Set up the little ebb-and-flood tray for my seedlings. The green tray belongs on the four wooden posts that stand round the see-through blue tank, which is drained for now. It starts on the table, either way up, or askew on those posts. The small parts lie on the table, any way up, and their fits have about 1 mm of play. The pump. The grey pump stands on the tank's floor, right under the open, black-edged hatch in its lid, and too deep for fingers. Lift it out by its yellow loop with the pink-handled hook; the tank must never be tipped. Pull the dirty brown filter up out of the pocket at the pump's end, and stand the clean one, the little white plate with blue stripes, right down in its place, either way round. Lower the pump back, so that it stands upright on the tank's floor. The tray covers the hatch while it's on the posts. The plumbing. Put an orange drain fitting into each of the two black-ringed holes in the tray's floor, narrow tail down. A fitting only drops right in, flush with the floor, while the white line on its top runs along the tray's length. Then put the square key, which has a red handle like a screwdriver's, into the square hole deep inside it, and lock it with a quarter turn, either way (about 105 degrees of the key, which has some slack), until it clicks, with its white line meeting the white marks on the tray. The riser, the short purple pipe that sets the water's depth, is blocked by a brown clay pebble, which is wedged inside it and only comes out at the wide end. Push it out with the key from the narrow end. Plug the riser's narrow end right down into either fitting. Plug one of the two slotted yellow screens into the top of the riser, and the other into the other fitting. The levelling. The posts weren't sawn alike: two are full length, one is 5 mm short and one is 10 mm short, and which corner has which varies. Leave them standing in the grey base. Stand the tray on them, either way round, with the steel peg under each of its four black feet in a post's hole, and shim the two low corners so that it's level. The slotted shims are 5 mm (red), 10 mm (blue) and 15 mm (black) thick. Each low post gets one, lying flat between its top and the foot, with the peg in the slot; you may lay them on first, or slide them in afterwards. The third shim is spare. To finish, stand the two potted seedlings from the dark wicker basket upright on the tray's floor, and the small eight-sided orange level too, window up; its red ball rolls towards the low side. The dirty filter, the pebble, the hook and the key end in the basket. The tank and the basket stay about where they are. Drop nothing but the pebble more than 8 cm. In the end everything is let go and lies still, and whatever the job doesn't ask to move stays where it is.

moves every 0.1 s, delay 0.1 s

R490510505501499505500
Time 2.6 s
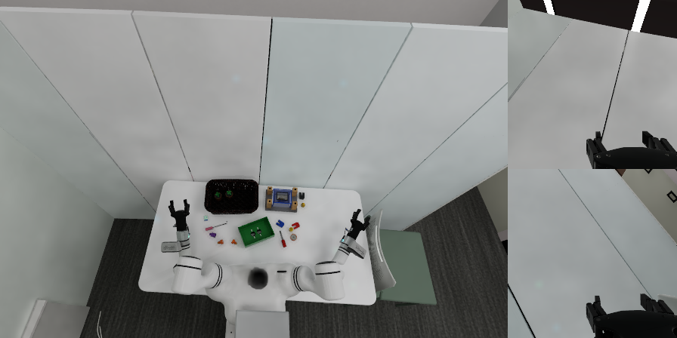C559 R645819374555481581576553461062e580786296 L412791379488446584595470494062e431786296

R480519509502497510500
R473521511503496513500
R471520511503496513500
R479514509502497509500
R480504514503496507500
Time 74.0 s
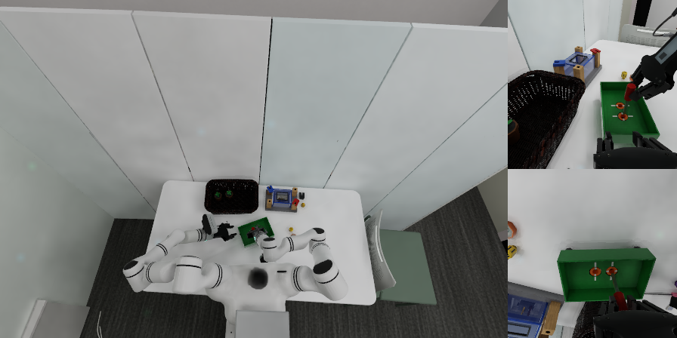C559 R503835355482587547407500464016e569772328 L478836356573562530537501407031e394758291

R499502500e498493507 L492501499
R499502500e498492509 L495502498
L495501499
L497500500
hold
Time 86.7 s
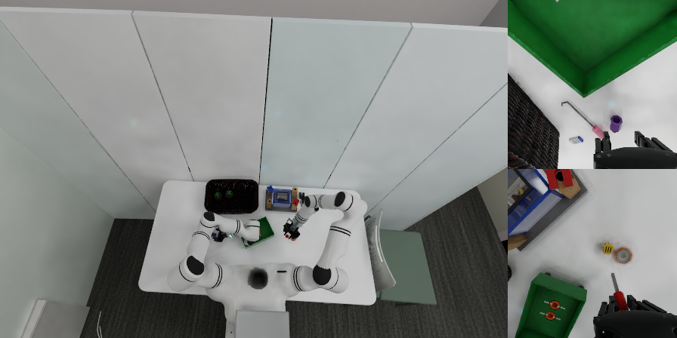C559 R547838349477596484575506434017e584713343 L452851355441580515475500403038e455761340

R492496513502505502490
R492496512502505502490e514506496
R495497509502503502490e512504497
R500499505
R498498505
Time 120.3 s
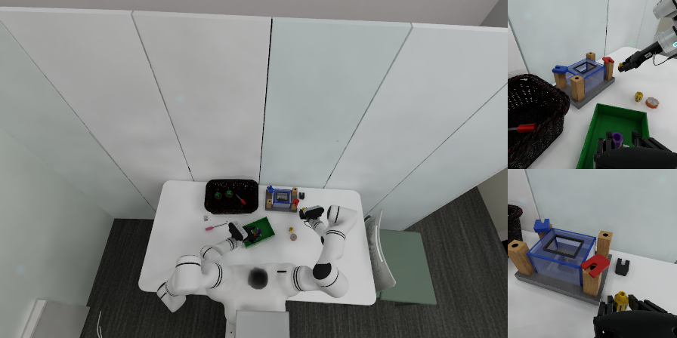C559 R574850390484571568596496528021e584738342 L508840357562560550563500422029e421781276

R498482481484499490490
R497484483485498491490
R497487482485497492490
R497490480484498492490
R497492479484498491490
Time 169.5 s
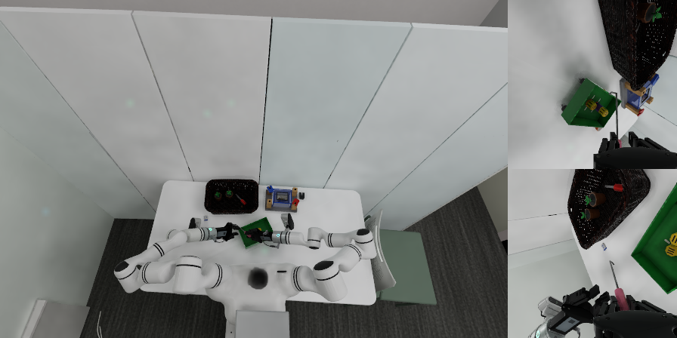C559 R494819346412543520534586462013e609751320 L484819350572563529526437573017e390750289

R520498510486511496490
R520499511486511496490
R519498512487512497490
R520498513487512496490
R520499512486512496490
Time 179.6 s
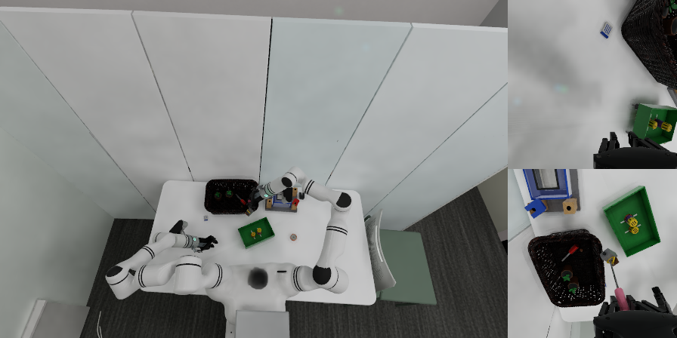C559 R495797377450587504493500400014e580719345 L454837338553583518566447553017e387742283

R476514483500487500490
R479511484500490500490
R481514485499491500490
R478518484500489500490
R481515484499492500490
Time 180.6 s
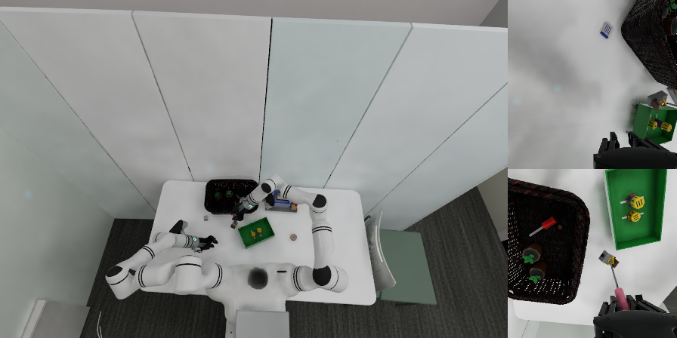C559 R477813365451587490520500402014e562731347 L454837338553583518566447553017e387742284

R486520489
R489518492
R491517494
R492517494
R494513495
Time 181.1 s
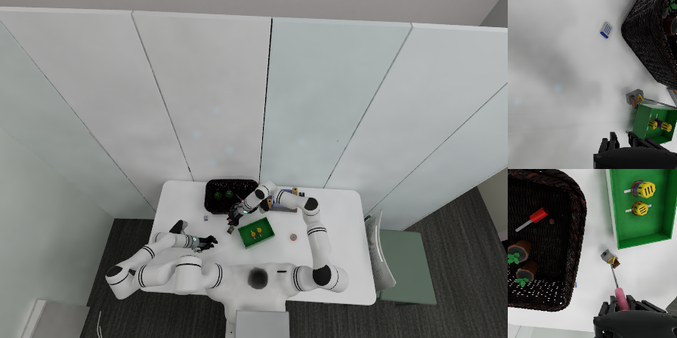C559 R471823362451587489522500402014e557737346 L454837338553583518566447553017e387742284

R497511497
R498510499
R499509500
R499507499
R499505499
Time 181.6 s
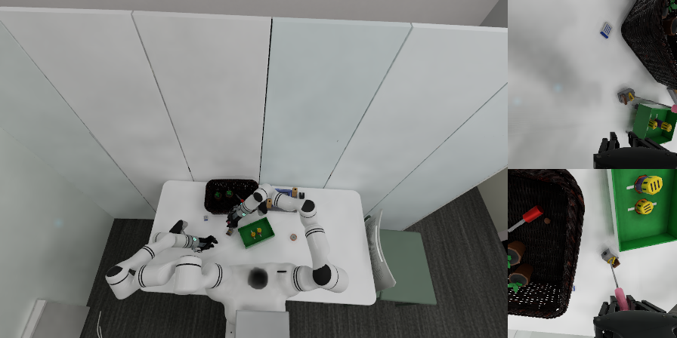C559 R470828361451587488522499403014e555740346 L454837338553583518566447553017e387742284

R499505500
R499506500
R500506500
R500505499
R500503500
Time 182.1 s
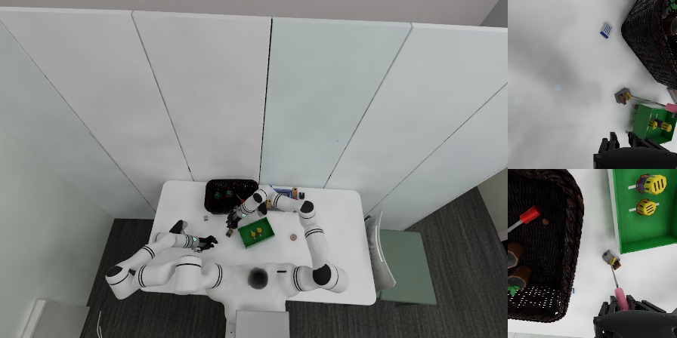C559 R470830361451587488522499403014e554742345 L454837338553583518566447553017e387742284

hold
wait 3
R500501502
R502501503
R503501505
R504500506
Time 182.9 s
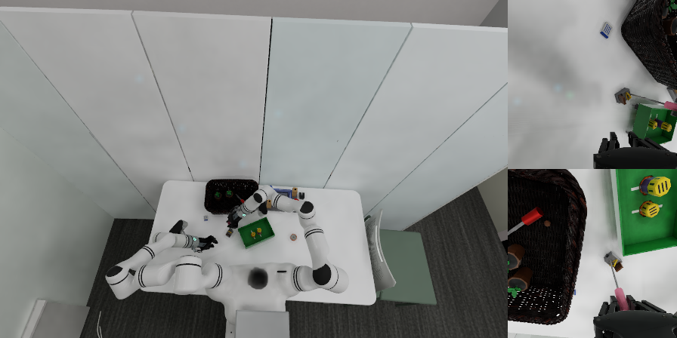C559 R470831362451587489522500403014e554742345 L454837338553583518566447553017e387742284

R504500506
R504500505
R503496503
R501491500
R500485499
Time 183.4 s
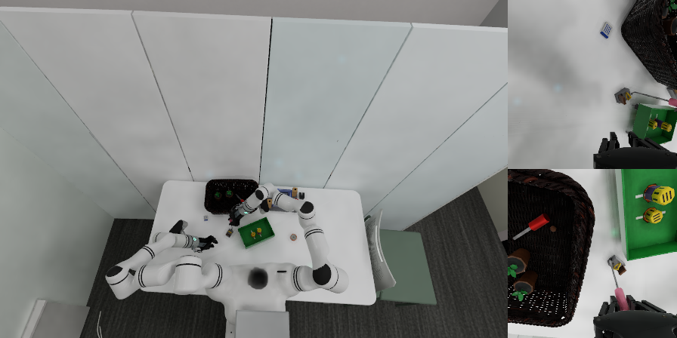C559 R472830365451587489522500402014e554742345 L454837338553583518566447553017e387742284

R500481501
R500487501
R500494502
hold
hold
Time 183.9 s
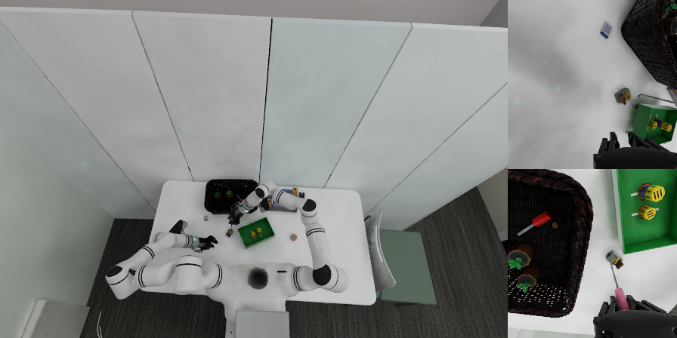C559 R472825365451587489522500402014e556739346 L454837338553583518566447553017e387742283

hold
R512490502502497499490 L501501496504503502520
R524482504503495498490 L503503493509506503520
R529481508504495498490 L503505491509506502513
R531482508504495498490 L502505492508505502500
R532482507504494497490 L503505492509506503500
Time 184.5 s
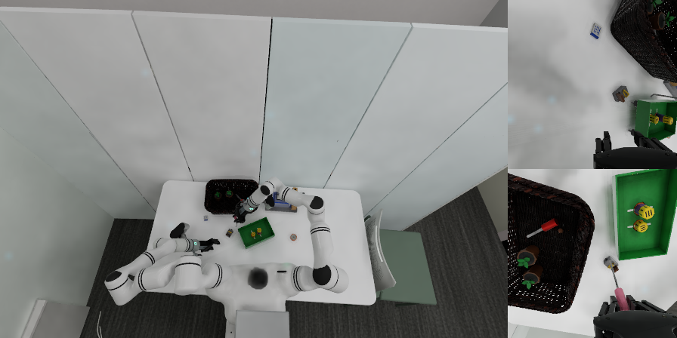C559 R480819365454588488529503404014e563734347 L455838337552582523572443541036e388742278

R531484507504495497490 L504505491509506503500
R532487506504494498490 L504504492509505503500
R535490507504493497490 L504504494510506503500
R534492507504495497490 L503504494509506503500
R533496506504494497490 L503504495509505503500
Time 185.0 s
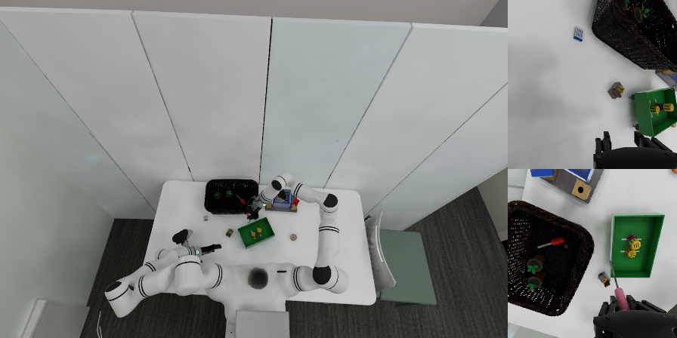C559 R496812367460591490541508409014e573727347 L457840333551580531579442521036e390744270

R537502507504493497490 L504504496510505504500
R535504507503494497490 L504504497508505503500
R534508505502494497490 L504504498508505504500
R534513505503493497490 L503504500509505504500e508506487
R533514505503494497490 L505503499509505504500
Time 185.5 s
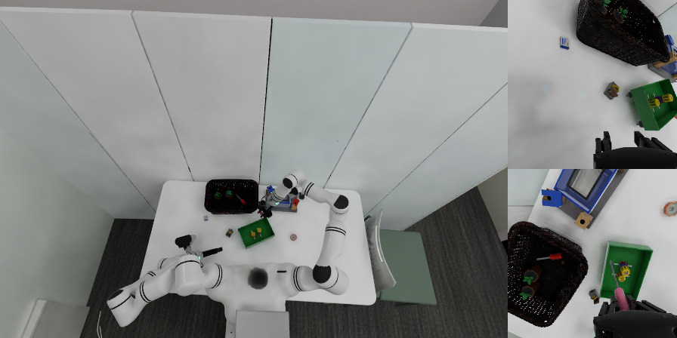C559 R513813369466593490553511416014e582726345 L458842332549578539584446502036e393746264

R532516504502495497490 L503504502509504504500
R532518504502494497490 L504504503510505505500e506506493
R531518504502495497490 L503504503509505505500
R517510502501498498490 L504504506510506506500
R506504500 L504505509512507507500
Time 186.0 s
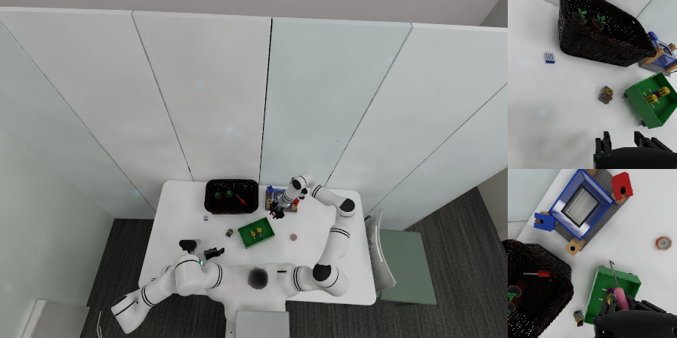C559 R528821371471595491563512423014e588729343 L460844334547574548588454485036e397749259

L506505511513508508500
L506505513513507509500
L506505517513507509500
L506505518513506508500
L506504519512506508500
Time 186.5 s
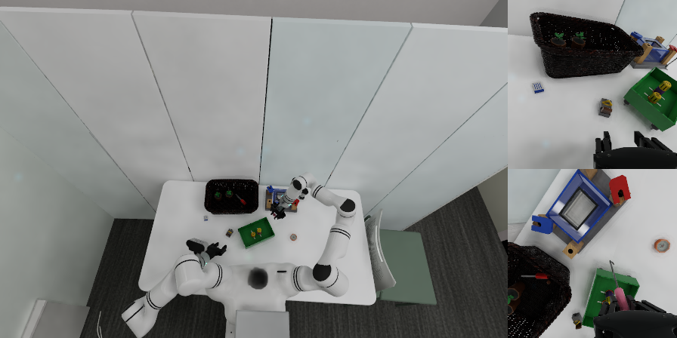C559 R528822370472595491563511423014e588729342 L462847341543568559590474463036e403757256

L506503517510505507500
L504502515509504506500
L504502512507503505500
L504501509505503504500
L502500508504502503500
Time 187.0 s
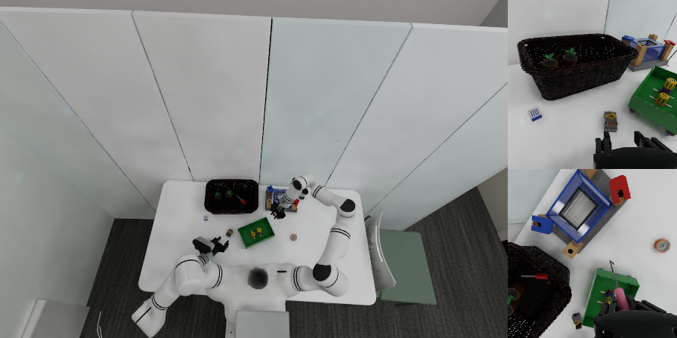C559 R528822370472595491563511423014e588729342 L464849347541563565588491453036e409764256

L501501507503501503500
L502501506503501503500
L502501505503502502500
L501502504503502502500
L501500504503501502500
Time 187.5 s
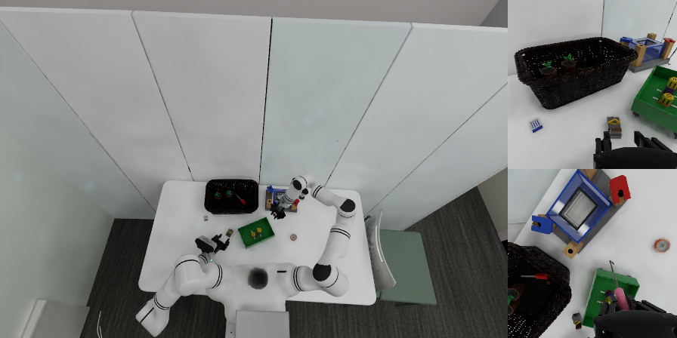C559 R528822370472595491563511423014e588729342 L465850351540561568587498451036e411766256

L502500502
hold
hold
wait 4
L502505505
L504510509
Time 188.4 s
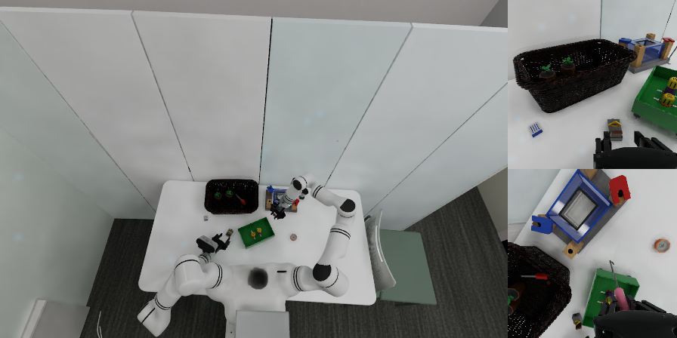C559 R528822370472595491563511423014e588729342 L465850352539561569587500450036e412768257

L506508511
L506506510500501500500
L505505508
L504505506
L503504505
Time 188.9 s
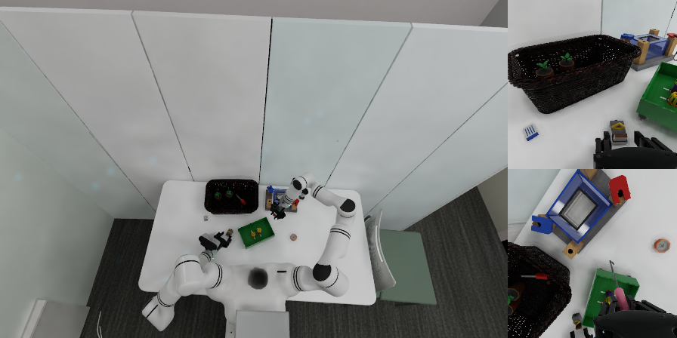C559 R528822370472595491563511423014e588729342 L467854355539561569587500450036e414771260

L503503505
L503501504
L502501503
L502502504
L503503504
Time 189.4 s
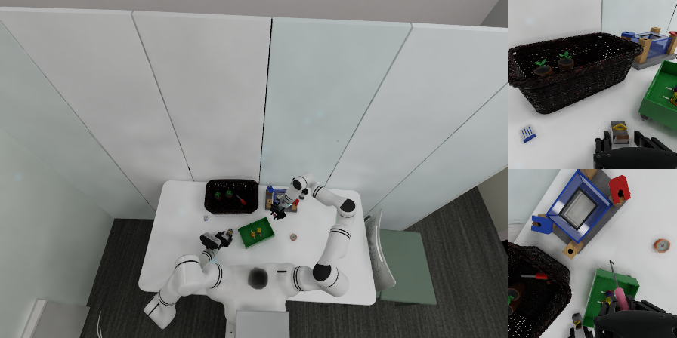C559 R528822370472595491563511423014e588729342 L468856357539561568586500450036e414773262

L503501503501501499463
L502500502501501499463
L500499501500501500476
L500499500499500500482
L501500500500500500482
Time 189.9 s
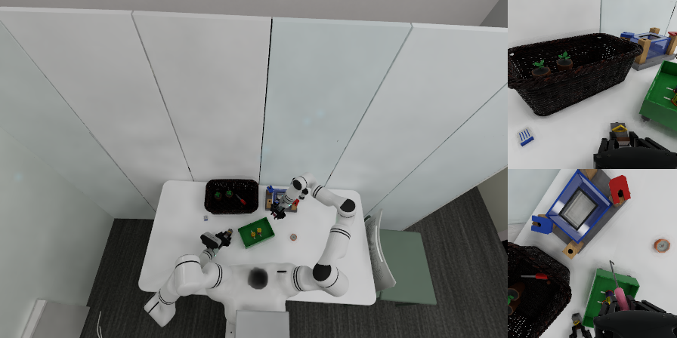C559 R528822370472595491563511423014e588729342 L469857358540561569586500449019e414773264

L501500500500500500482
hold
hold
hold
hold
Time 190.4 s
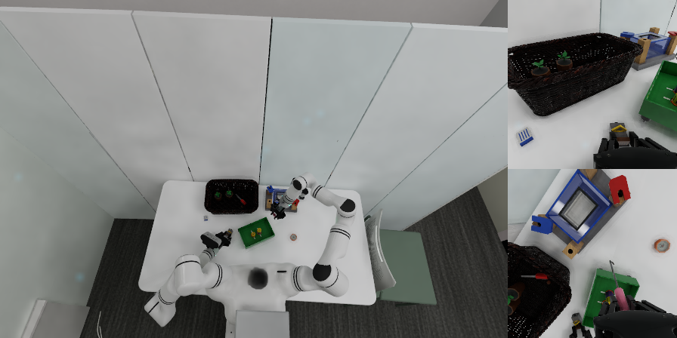C559 R528822370472595491563511423014e588729342 L469857358540561568586500449019e414774263

L500486501
L500473501
L497462510494497501490
L494459517487495502490
L499454525485493501490e504520534
L501458526484494502490e494522567
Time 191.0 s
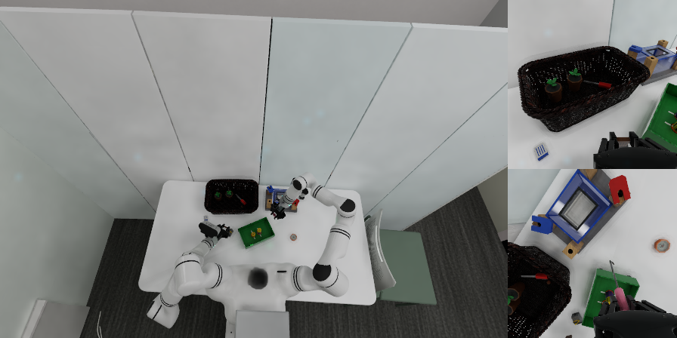C559 R528822370472595491563511423014e588729342 L467839364535569563589495455019e417774265

L500461531485495504490
L503466531484494504490
L504476532484494504490
L504485533485494504490
L503498532485493505490
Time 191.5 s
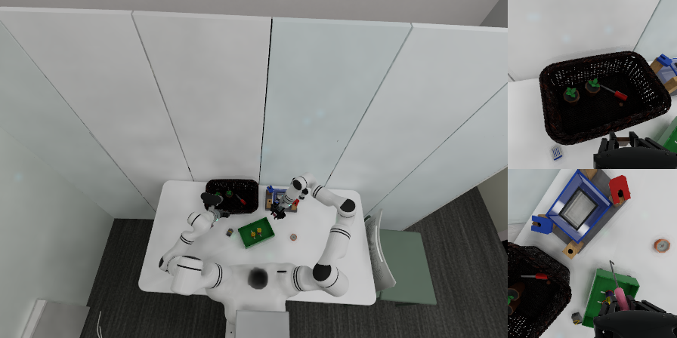C559 R528822370472595491563511423014e588729342 L465825379521587544596490473019e420778306

L501506533486493505490
L501514530488493505490
L501519528489493505490
L502517522492495504490
L503518521493495503490
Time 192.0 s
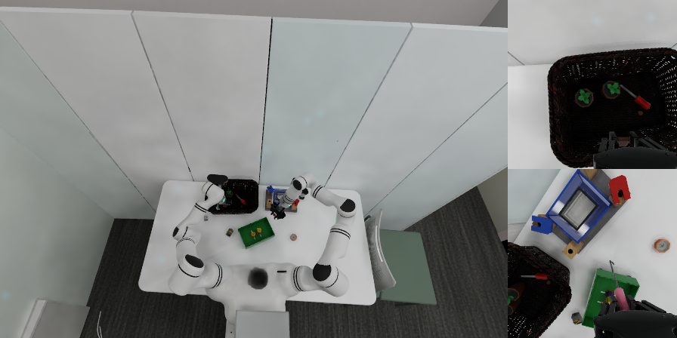C559 R528822370472595491563511423014e588729342 L464832393507597523599495489019e432768332

L502524521492494503490
L502523520493495503490
L504521514497498502490
L506519507
L504516502
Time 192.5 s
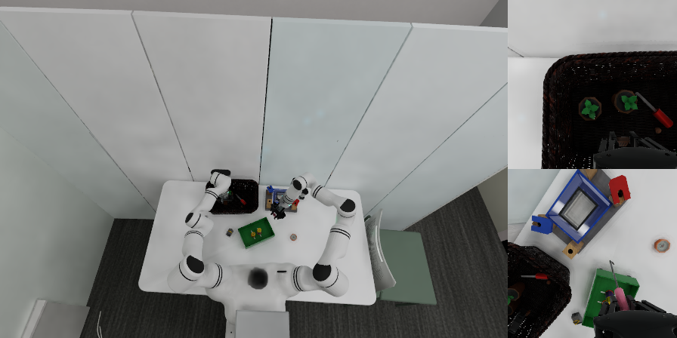C559 R528822370472595491563511423014e588729342 L464845401501599513600500498019e444759341

L501514501
L501513502
L501511501
L502508502
L502507501
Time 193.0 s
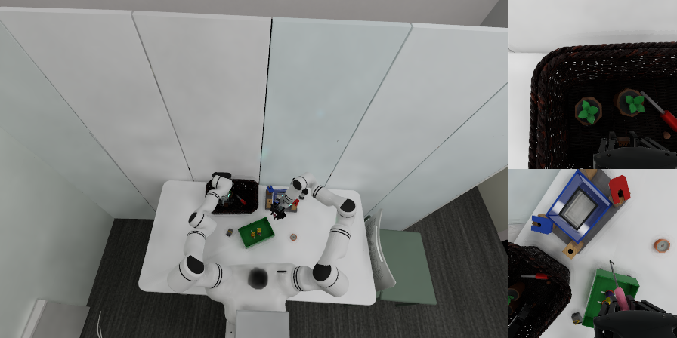C559 R528822370472595491563511423014e588729342 L464852401500599513600500498019e448759341

L502505501
L502504501
L502504501
L502505501
L502504501
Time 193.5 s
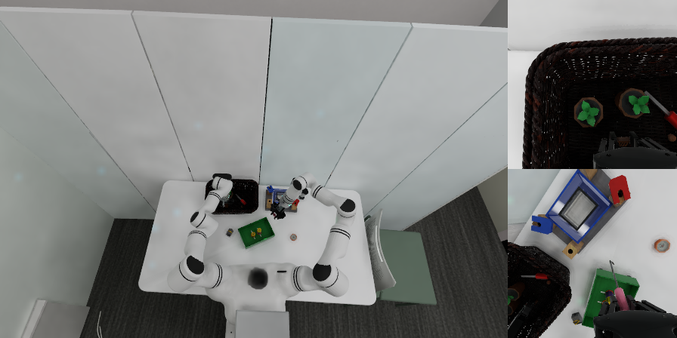C559 R528822370472595491563511423014e588729342 L464855401500599513600500498019e449759341

L502501501500500500514
L502500501500501500510
L502499501500501500508
L502499501
L502499501
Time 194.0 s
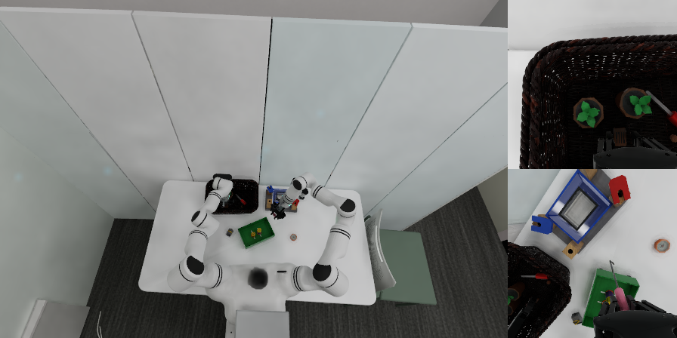C559 R528822370472595491563511423014e588729342 L464856401500599513600500497028e450759342

L502500501
hold
Le496501499
Le496501499
L499499501
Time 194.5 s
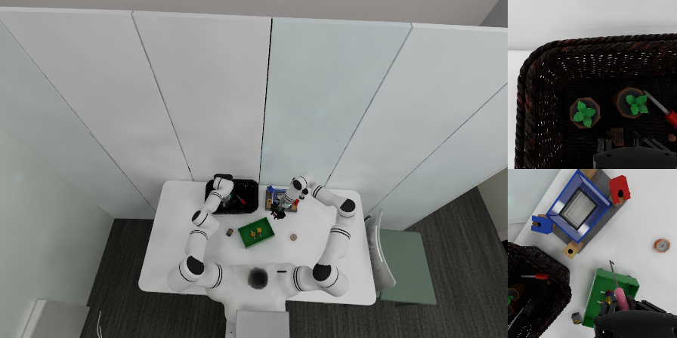C559 R528822370472595491563511423014e588729342 L465856401500599512600500496028e451758342

L498499501
hold
hold
hold
hold
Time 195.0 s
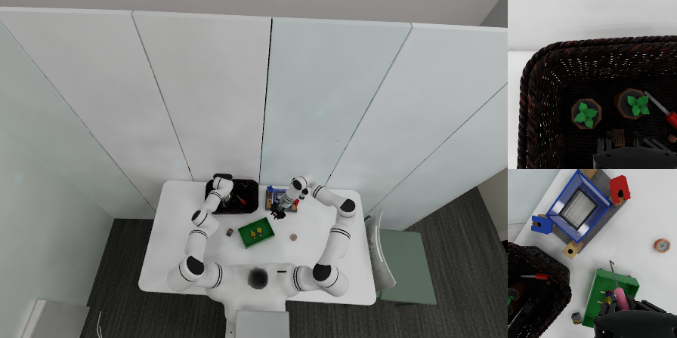C559 R528822370472595491563511423014e588729342 L464856401500599513600500497028e450758342

L500484500
L500468499
L492461489505499501509
L485461477509497502509
L478468461512496503506
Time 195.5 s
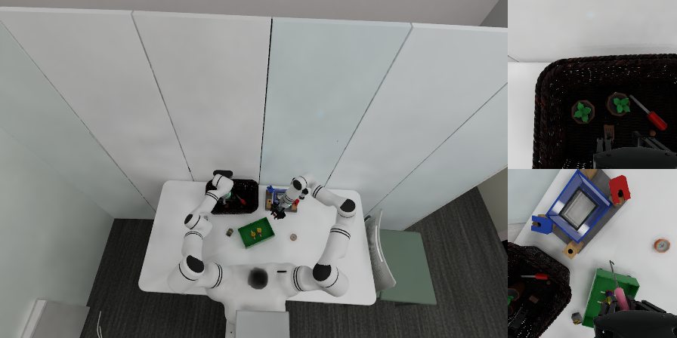C559 R528822370472595491563511423014e588729342 L466842400501598519600499497033e441762338

L474473456515496504500
L476482459515496504500
L478486465514496503500
L484491475510497502500
L483496477512497502500
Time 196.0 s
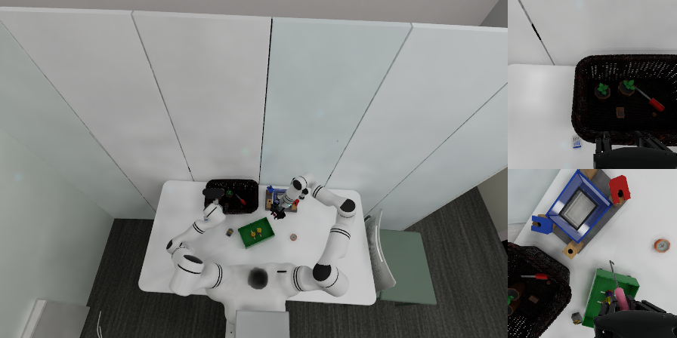C559 R528822370472595491563511423014e588729342 L457828383496589545600503503036e424776315

L481496475517496502500
L478505475517496502500
L477512480518496502500
L477522485518496502500
L477528488518496503500
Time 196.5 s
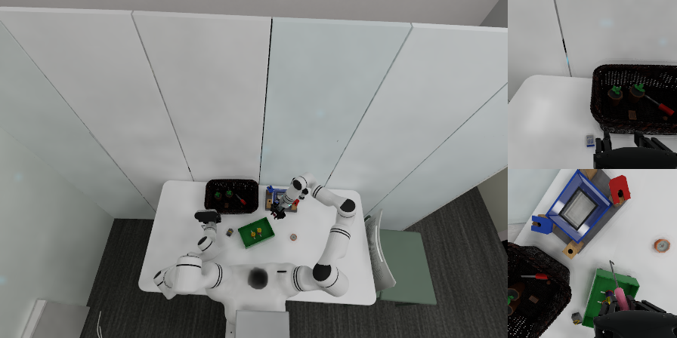C559 R528822370472595491563511423014e588729342 L448830374492571570600503509036e416780285

L485519492510498502500
L492520495508500501500e507496478
L490524502512499501500e514500481
L489531496510500503500
L495522500510501502500
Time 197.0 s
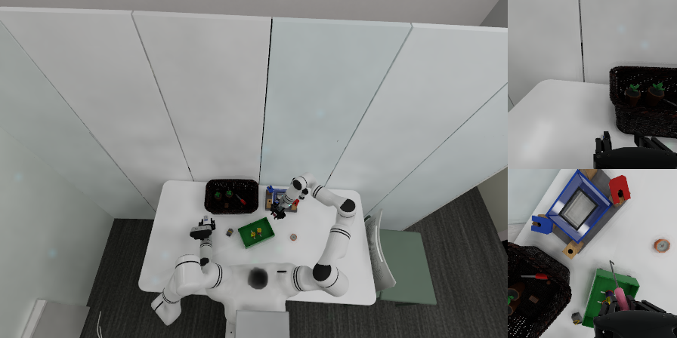C559 R528822370472595491563511423014e588729342 L440842372487553584599501515036e419777265

L496518501507501502500
L498514502505501502500
L498510503505500501500
L499508503504500501500
L499506503503501501500
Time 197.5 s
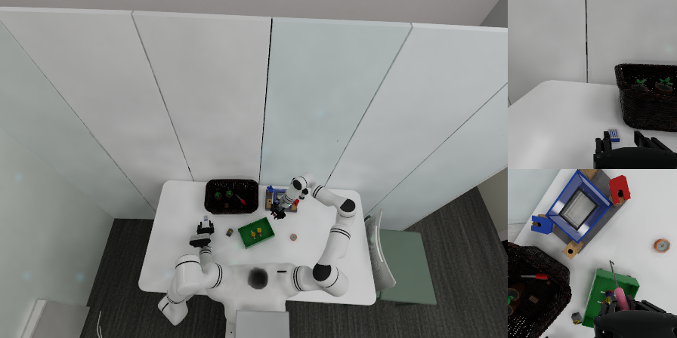C559 R528822370472595491563511423014e588729342 L437851372486544589599500515036e424780265

L500505502503501501500e497503512
L500504501
L499503502503500501500
L498504502
L500504502502500501500
